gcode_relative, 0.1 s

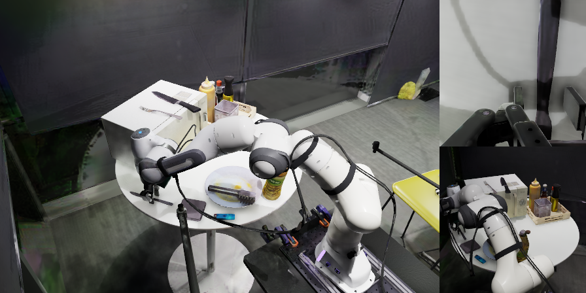R 561 506 12, -1 -2 -100, -65 76 -1, 43. Camera -372 732 1031, 67 -39 -63, -50 -86 0

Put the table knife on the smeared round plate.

G91 G1 X-0.3 Y-0.2 Z0.4 A0.0 B0.0 C0.0 S42.3
